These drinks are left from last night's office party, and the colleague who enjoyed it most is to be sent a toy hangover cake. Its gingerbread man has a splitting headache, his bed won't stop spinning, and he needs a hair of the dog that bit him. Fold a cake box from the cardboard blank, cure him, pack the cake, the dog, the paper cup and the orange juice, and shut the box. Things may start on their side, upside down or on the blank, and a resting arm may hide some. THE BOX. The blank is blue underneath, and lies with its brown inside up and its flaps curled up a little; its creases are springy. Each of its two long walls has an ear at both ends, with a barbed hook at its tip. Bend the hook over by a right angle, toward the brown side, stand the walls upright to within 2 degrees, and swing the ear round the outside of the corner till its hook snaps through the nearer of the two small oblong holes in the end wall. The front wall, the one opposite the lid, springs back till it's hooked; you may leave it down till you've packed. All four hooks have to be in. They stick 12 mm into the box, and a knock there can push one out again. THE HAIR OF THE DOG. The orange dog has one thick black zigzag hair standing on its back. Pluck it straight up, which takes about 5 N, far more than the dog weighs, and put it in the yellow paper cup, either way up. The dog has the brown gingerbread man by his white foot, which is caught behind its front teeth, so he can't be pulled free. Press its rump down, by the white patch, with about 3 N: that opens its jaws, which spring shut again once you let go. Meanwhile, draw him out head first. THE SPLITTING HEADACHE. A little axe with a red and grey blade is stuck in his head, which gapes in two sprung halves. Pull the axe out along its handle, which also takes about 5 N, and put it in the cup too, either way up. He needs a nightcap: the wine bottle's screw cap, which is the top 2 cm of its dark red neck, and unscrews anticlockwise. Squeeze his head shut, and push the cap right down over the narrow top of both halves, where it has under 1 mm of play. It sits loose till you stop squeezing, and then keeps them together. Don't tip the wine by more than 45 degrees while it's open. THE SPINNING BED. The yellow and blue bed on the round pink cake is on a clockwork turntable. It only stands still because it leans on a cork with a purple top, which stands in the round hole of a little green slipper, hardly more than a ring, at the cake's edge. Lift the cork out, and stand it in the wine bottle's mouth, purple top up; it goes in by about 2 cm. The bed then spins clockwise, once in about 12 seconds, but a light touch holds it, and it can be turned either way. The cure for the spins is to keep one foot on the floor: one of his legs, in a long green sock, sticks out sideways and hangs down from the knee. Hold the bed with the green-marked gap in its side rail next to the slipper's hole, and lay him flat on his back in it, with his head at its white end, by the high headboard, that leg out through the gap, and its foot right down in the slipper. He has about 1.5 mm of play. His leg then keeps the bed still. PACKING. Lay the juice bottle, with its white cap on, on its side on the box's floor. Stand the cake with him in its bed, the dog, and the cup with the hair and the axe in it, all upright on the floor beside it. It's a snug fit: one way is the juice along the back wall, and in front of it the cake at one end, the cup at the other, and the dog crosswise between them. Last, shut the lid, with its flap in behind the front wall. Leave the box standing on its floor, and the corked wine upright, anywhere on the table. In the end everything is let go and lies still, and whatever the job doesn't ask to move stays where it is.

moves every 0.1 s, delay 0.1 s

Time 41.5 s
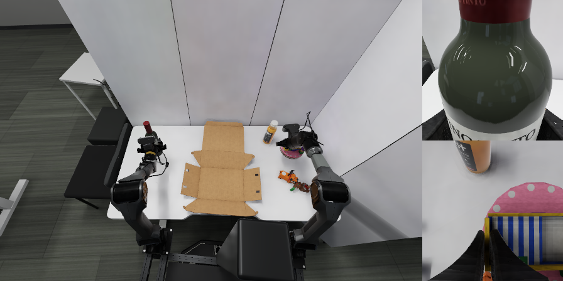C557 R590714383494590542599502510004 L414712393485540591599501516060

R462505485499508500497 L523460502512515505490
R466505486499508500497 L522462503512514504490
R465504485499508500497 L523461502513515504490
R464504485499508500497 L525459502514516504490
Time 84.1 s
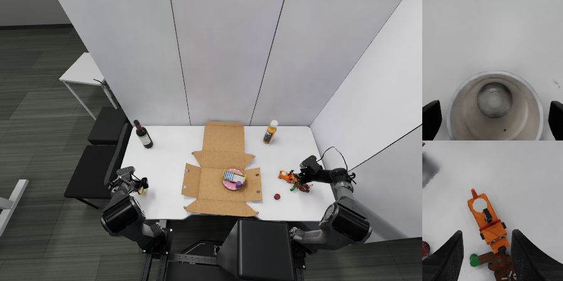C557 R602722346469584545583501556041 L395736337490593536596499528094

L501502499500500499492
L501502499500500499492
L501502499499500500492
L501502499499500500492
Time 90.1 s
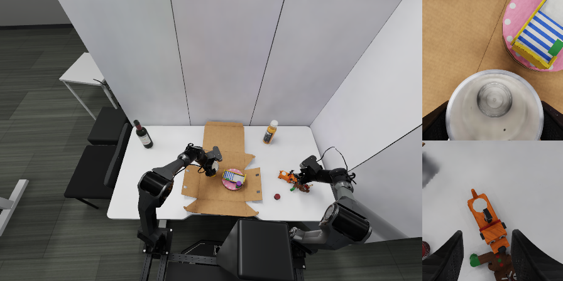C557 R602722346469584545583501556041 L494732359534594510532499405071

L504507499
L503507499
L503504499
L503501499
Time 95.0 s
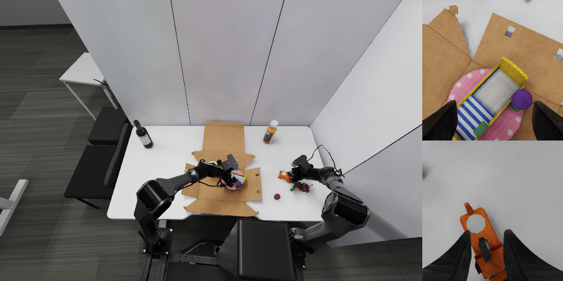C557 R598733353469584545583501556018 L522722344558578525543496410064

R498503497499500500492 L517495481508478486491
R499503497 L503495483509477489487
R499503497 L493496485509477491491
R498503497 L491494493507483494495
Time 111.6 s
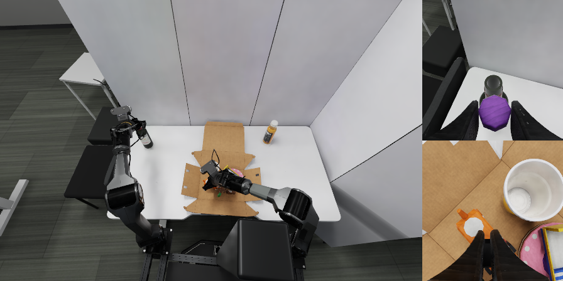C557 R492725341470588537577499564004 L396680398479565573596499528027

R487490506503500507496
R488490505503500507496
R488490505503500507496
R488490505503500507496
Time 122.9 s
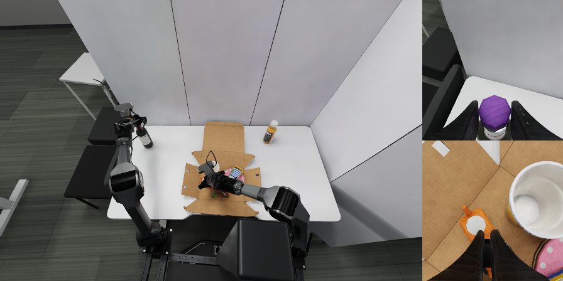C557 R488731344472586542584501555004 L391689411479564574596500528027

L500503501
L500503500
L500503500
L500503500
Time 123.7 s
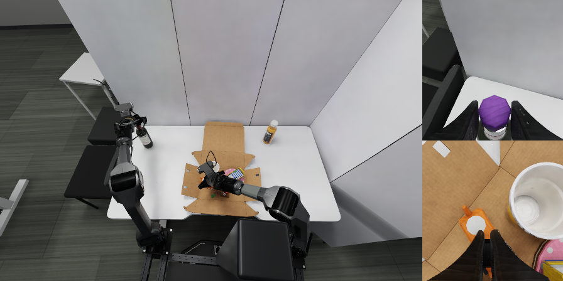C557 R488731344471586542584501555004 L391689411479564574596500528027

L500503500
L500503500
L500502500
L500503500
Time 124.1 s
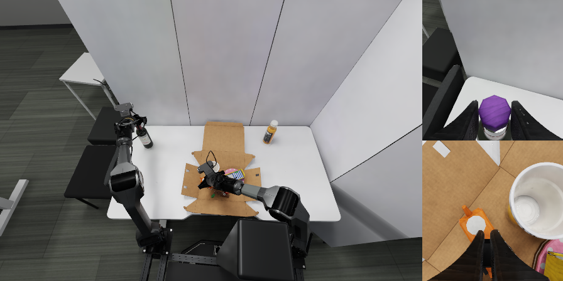C557 R488731344471586542584501555004 L391689411479564574596500528027

L500502500
L500503500
L500502500
L500502500
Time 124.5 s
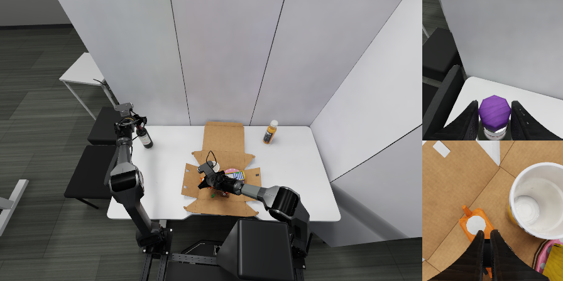C557 R488731344471586542584501555004 L391689411479564574596500528027

L500502500
L500503500
L500502500
L500502500
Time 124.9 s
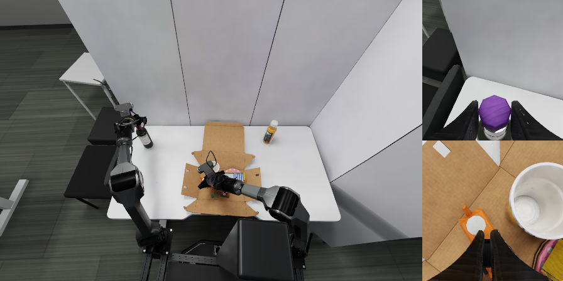C557 R488731344471586542584501555004 L391689411479564574596500528027

L500503500
L500502500
L500502500
L500502500
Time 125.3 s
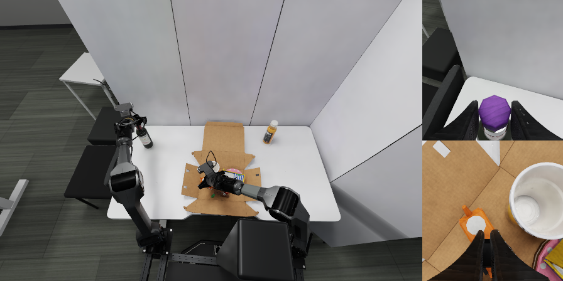C557 R488731344471586542584501555004 L391689411479564574596500528027

L500502500
L500502500
L500502500
L500502500
L500502500
L500502500
L501502500
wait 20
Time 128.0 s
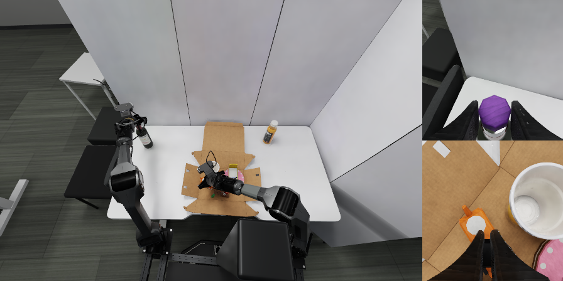C557 R488731344471586542584501555004 L391689412479564574596500528027

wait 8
L499500500500500500519
L499500500500500500519
R500502499 L503490489501500500512
R501503499 L506471480503500501500
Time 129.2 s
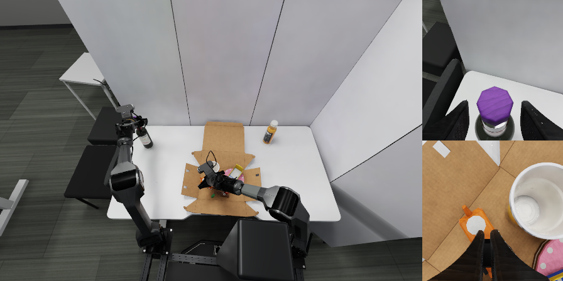C557 R488731344471586542584501555004 L392693411479567571596500528045

R502504498 L517466474503499497500
R502504498 L526466473503498493500
R502505498 L524473481503498492500
R502506497 L528485487501497489500
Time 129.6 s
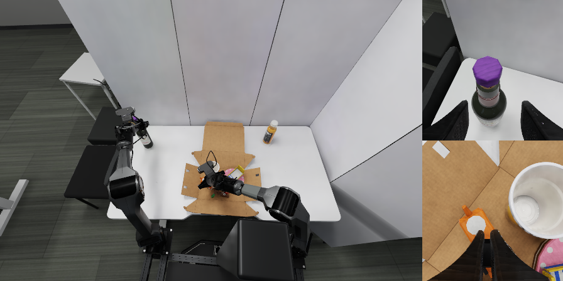C557 R488731344471586543584501554004 L396690403481570569596497529045

R503506497 L532494491500496486500
R503506497 L530496493501496486500
R502506497 L532497492500496485500
R502505498 L533498492500495484500
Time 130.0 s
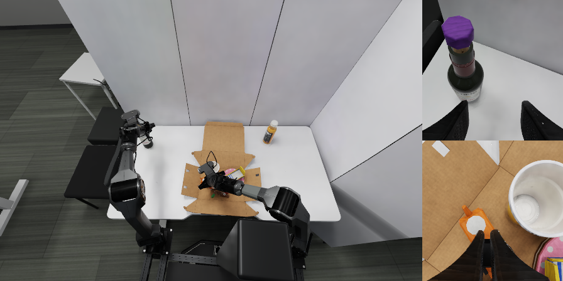C557 R488731344471586543584501555004 L406694398490577563593485533045

R502505498 L530495493500496486500
R502505498 L532497492499495486500
R502505498 L533498490498495486500
R502505498 L530496491498495487500
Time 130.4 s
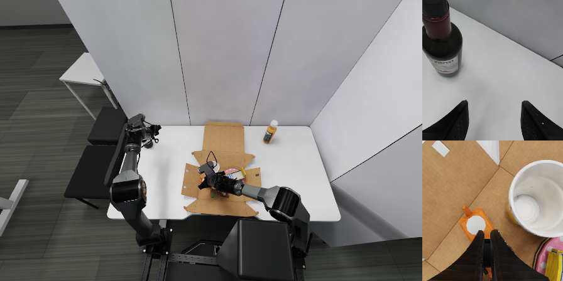C557 R488731344471586543584501555004 L417699394499582557588473540045

R502505498 L531497490497495486500
R502505498 L533499489496495486500
R502504499 L530498490497495487500
R502504499 L531499489496495487500
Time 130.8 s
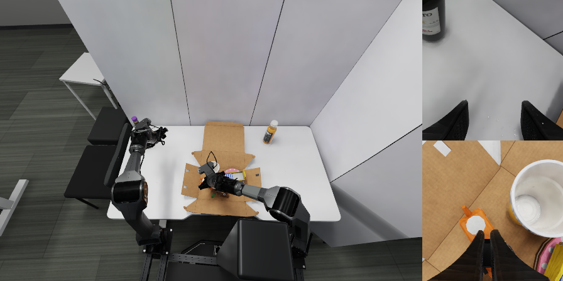C557 R488732344470585543583501555004 L427704389508587549581466548045

R502504499 L532499487495494487500
R502504499 L529497488495494489500
R502504499 L530499487494494489500
R502503499 L531500485493494488500
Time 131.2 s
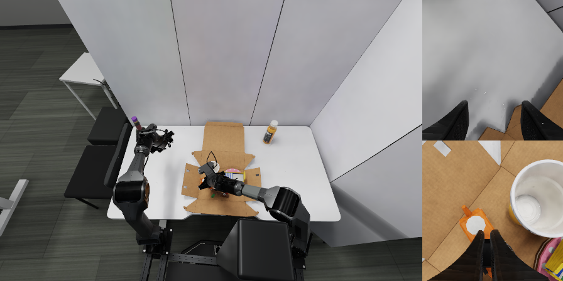C557 R488732344470585543583501555004 L436709383517591539573462556045

R502503499 L527499488494495489500
R502503499 L528501485493494489500
R502503499 L530503483491493489500
R502503499 L526502486492494491500
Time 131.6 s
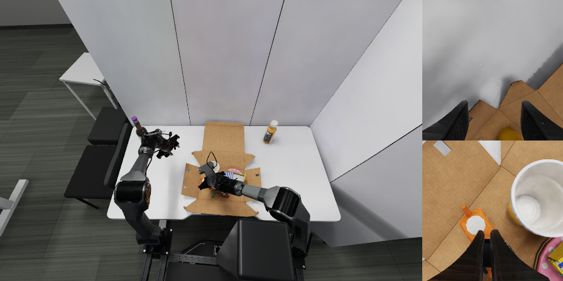C557 R488732344470585543583501555004 L445713376524593529566462565045

R502503499 L527503484491494491500
R502502499 L528506482489494491500
R502502500 L524505485491494492500
R502502500 L525506483489494492500
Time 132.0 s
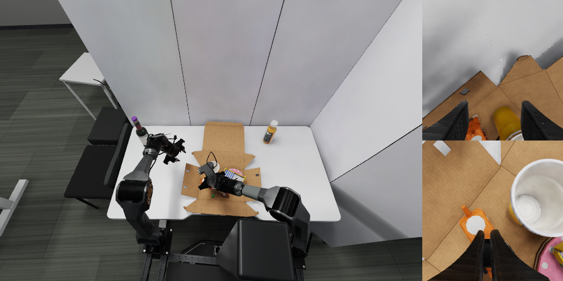C557 R488732344470585543583501555004 L454717369531594517558467574045

R502502500 L526507480487494492500
R501502500 L523505484489495493500
R501502500 L523506481488494493500
R501502500 L524507478486493494500
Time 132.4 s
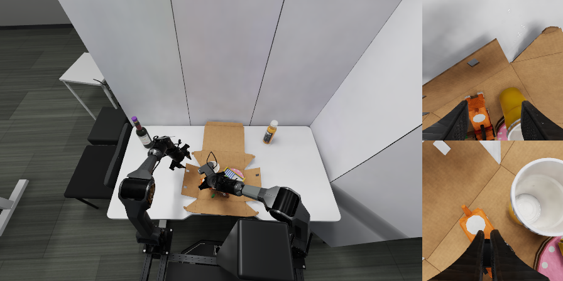C557 R488732344470585543583501555005 L461722362536593504552476582045

R501502500 L520505483489494495500
R501502500 L521506481487494495500
R501502500 L521507481487494495500
R502502500 L519506483488495496500
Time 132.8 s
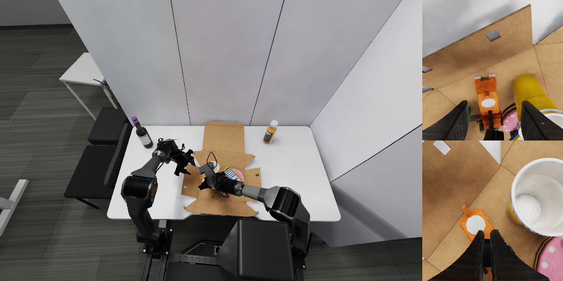C557 R488732344470585543583501555005 L467726354539591491546489588045

L519507489492496496500
L517507495496497497500
L516507499499497498500
L514505503500497498500
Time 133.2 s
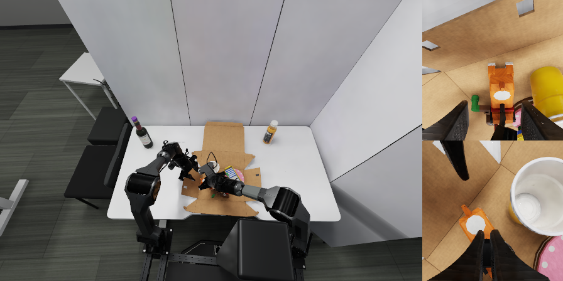C557 R488732343471585543583501555005 L472731347542589480543500590045

L512504506502497498500
L510502507502498498500
L509501507502498498500
L509501507502498498500
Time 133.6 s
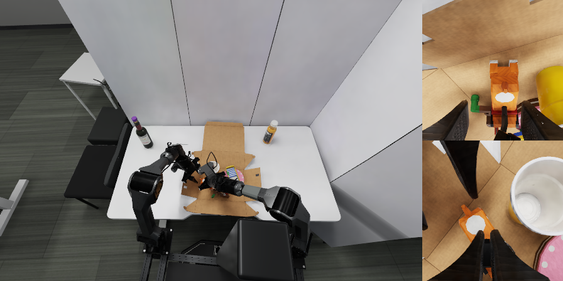C557 R488732343471585543583501555005 L475734346542588478543502590045

L509501507503497499500
L508500507503497499500
L506498508503498499500
L504497509503498498500
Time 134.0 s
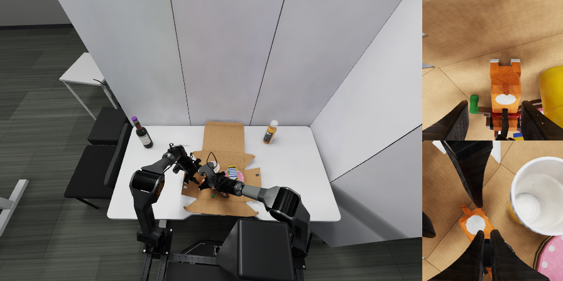C557 R488732343471585543583501555005 L477736345542587477542504591045

L503496510504498498500
L503494510504498498500
L502494510504499499500
L502494510504499499500
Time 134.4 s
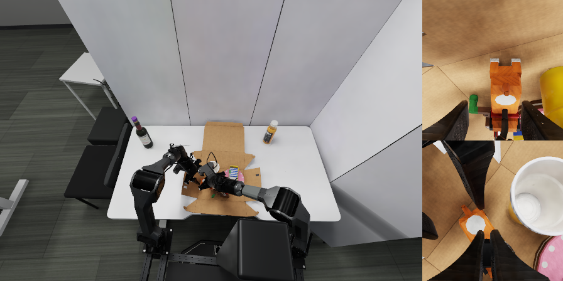C557 R488732343471585543583501555005 L477736345543587476542504591045

L502494510504499499500
L502494510504499499500
L502494510504499499500
L502494510504499499500
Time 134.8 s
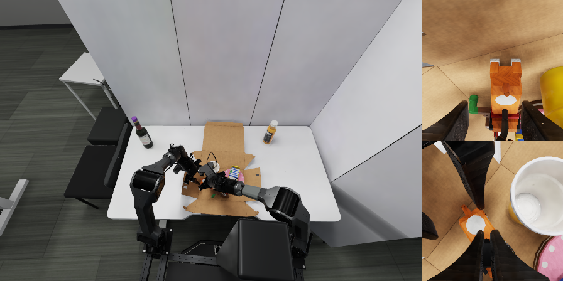C557 R488732343471585543583501555005 L477736345543587476542504591045

L502494510504499499500
L502494509504499499500
L501495508504499499500
L501496506503499499500
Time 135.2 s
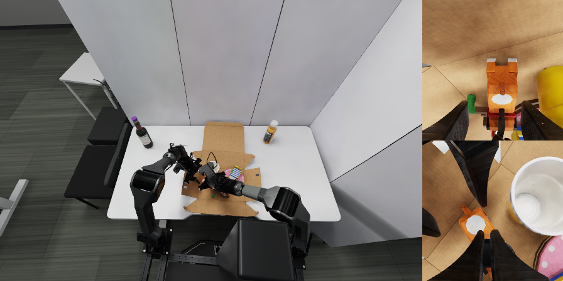C557 R488732343471586543583501555005 L477736346543587477541503591045

L501496505
L501496504
L501496504
L500496504
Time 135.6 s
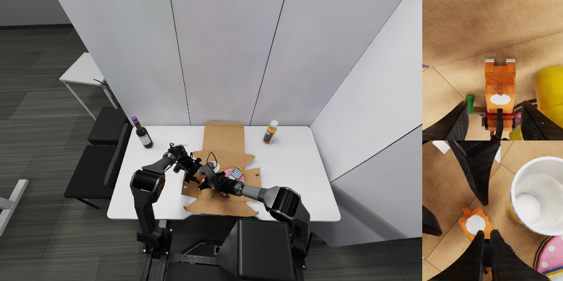C557 R488732343471586543583501555005 L478736346543587478541503591045

L500496503
L500497503
L500498502
L500498502
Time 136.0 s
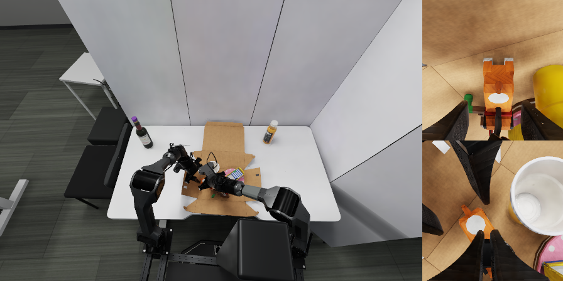C557 R488732343471586543583501555005 L478736346544587479541502591045

L500498502
L500498502
L499498502
L499498502
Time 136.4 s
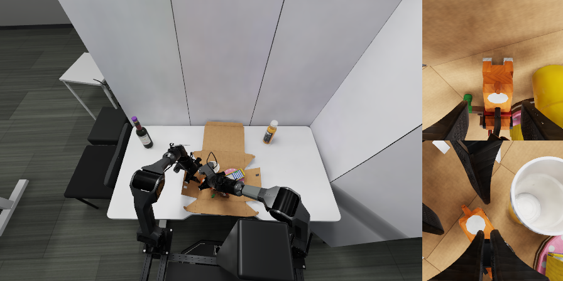C557 R488732343471586543583501555005 L478736346544587479540502591045

L500498502
L500498501
L499498501
L499498502
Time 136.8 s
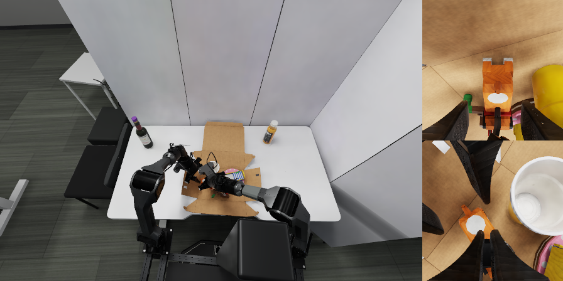C557 R488732343471586543583501555005 L478736346544587479540502591045

L499498501
L500498501
hold
hold
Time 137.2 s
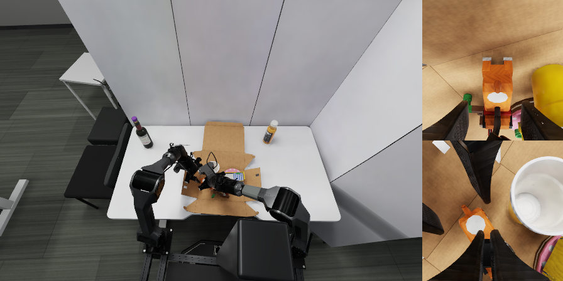C557 R488732343471586543583501555005 L478735347544587479540501591045

hold
hold
hold
hold
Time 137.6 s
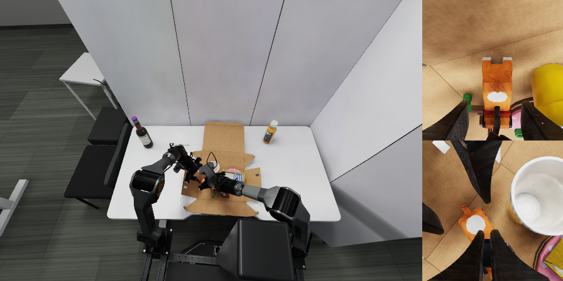C557 R488732343471586543583501555005 L478735347544587479540501591045

hold
hold
hold
hold
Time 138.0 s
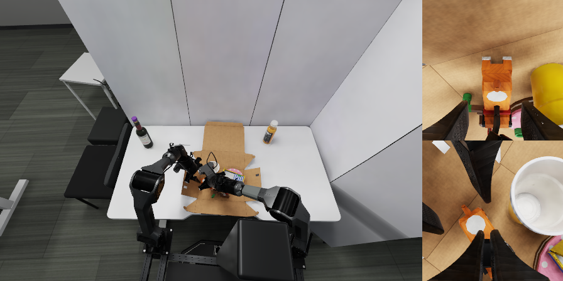C557 R488732343471586543583501555005 L478735347544587480540501591045

hold
hold
hold
hold
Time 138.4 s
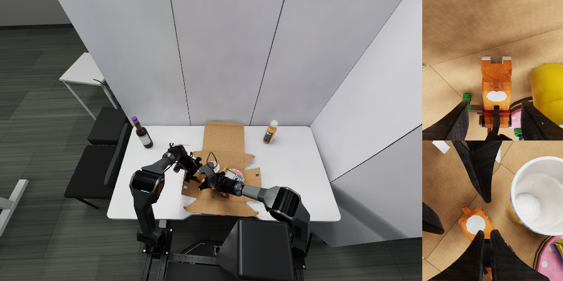C557 R488732343471586543583501555005 L478735347544587480540501591045

hold
hold
hold
hold
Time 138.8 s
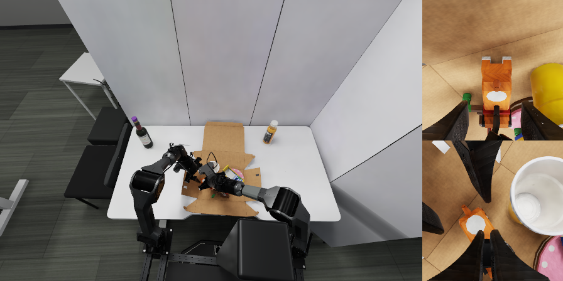C557 R488732343471586543583501555005 L478735347544587480540501591045

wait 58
L503507499
L506513498
L508518498
L508521495
L507520493
L505515493
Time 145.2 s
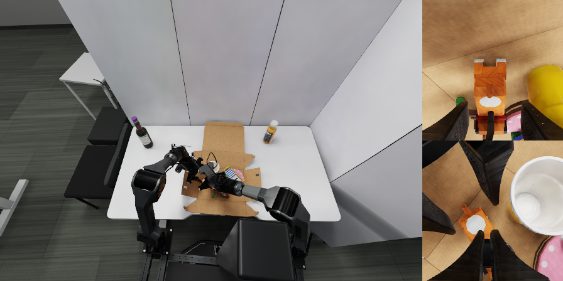C557 R488732343471586543583501555005 L480738348545588482540499592045

L504513494498501501495
L504514494498501501495
L504515494
L504515493
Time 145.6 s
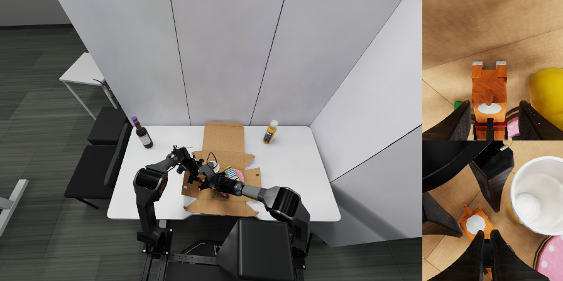C557 R488732343471586543583501555005 L481740347545588482541499591041

L504515493
L503514493
L503511493
L501508494
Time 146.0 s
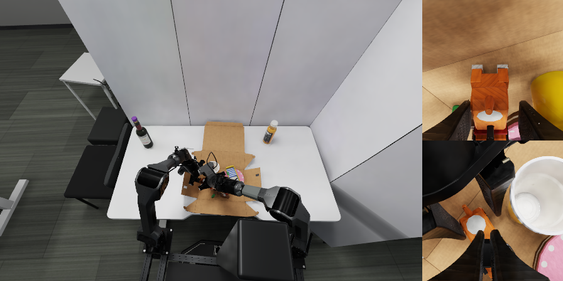C557 R488732343471586543583501555005 L482743347544588481541499591041

L501507495
L500507495498500501494
L500507495498500501494
L500507495498500501488
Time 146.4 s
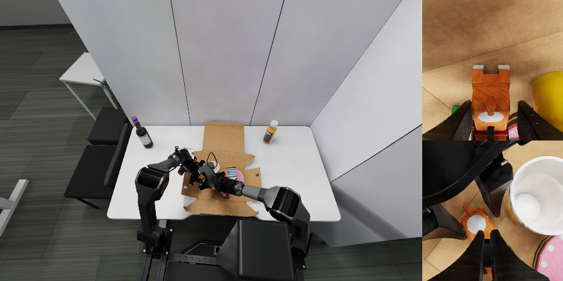C557 R488732343471586543583501555005 L482743347544588481541499591039

L500507496498500501488
L501506496498500501488
L501506496498500500494
L501506496498500500494
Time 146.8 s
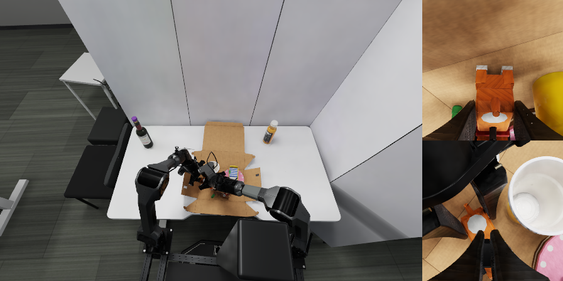C557 R488732344471586543584501555005 L482743346544588481541499591032

L500506496498500501494
L500506496498500501504
L501506496
L501506496
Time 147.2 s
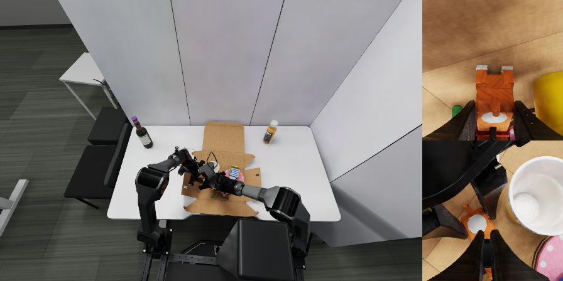C557 R488732344471586543584501555005 L482743346544588481541499591032

L500506496
L500506496
L501506496
L501506496
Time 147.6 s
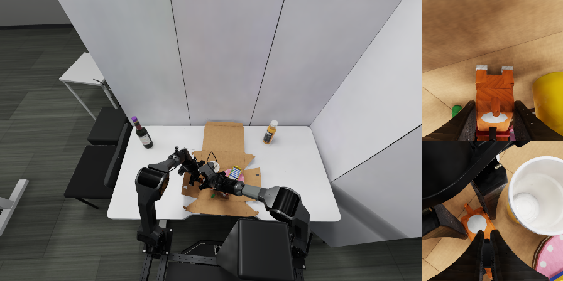C557 R488732344471586543584501555005 L482743346544588481541499591032

L500506496
R499489500 L500506496
R499480500 L501506496
R500471500 L501506496
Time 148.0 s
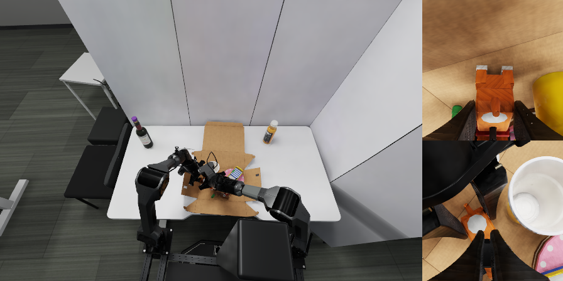C557 R488732344471586543584501555005 L482743346544588481541499591032

R499462500 L500506497
R497454501 L497506498
R495448502502500503496 L495507499
R496463502501500503496 L495506500
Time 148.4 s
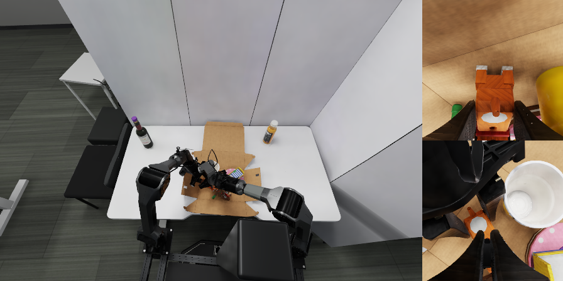C557 R489725343474587541584499555005 L484743345545587479542500591032

R497478501 L495506500
R497487501 L495506500
R497489502 L495506500
R496488503502500503496 L495506500
